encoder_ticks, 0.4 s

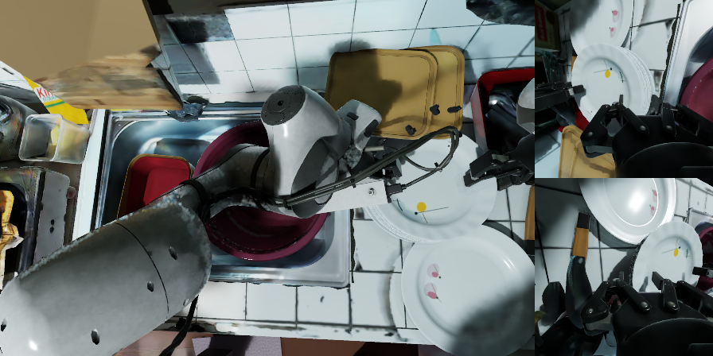R joints -7 30 -15 -109 26 117 -37, 528 -444 162, -18 36 -92, 6 93 35, 66. L joints -30 46 -13 -88 -29 142 -20, 530 -239 162, -12 -47 -88, -6 88 -46, 67. Camera 358 -130 916, 24 15 -96, 2 -99 -14
1965,2388,1878,806,2341,3380,1622,66,1706,2572,1903,1050,1723,3658,1825,67

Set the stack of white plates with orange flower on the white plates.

1963,2406,1886,819,2346,3387,1611,23,1704,2604,1893,1076,1713,3686,1830,22
